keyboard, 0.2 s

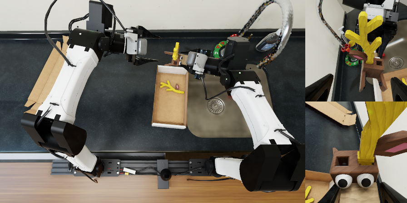R 108 552 312, -83 37 42, 15 -57 81, 42. L 3 473 312, 95 30 3, -14 54 -83, 70. Camera 780, -1 96 26, 100 1 0

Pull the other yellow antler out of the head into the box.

R> x7 L> d1 r6 s3 i1 l1
